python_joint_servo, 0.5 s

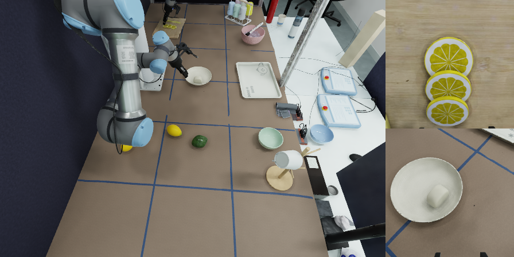R joints 14 -79 130 -79 82 41, 298 -152 182, 32 26 -91, 63 -77 0, 48. L joints -3 -44 -105 -165 -111 -81, 43 689 61, -34 2 -94, -11 -99 1, 75. Camera 418 -1120 1000, -4 56 -82, 100 7 0
right.servo_j([0.239, -1.378, 2.271, -1.380, 1.437, 0.714])
right.gripper.move(0.048)
left.servo_j([-0.061, -0.772, -1.832, -2.873, -1.942, -1.414])
left.gripper.move(0.075)

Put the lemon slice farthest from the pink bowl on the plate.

left.servo_j([-0.052, -0.763, -1.822, -2.887, -1.939, -1.421])
left.gripper.move(0.074)
